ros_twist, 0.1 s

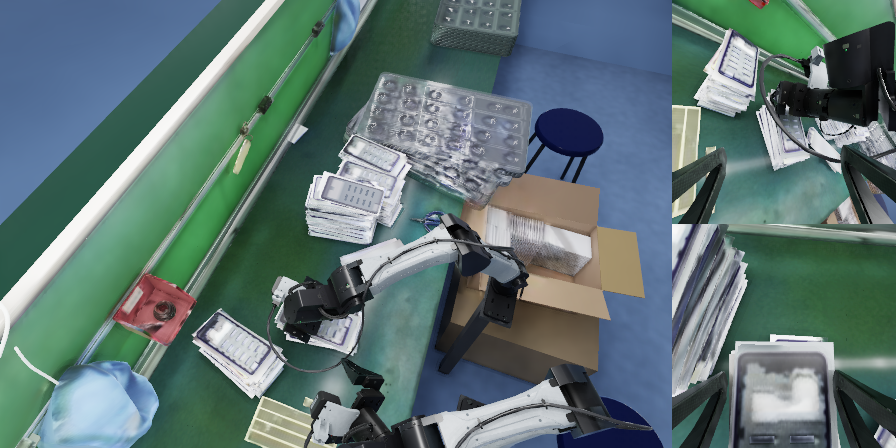R 466 105 116, 60 -4 -80, 4 -100 8, 90. L 302 250 225, 78 -50 -38, -18 -76 62, 97. Camera 221 440 1075, 22 -52 -83, -92 -39 0

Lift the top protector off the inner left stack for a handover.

right_twist: {linear: {x: 0.000, y: 0.000, z: 0.000}, angular: {x: 0.00, y: 0.00, z: 0.00}}
right_gripper: {position: 0.090}
left_twist: {linear: {x: 0.000, y: 0.000, z: 0.000}, angular: {x: 0.00, y: 0.00, z: 0.00}}
left_gripper: {position: 0.098}
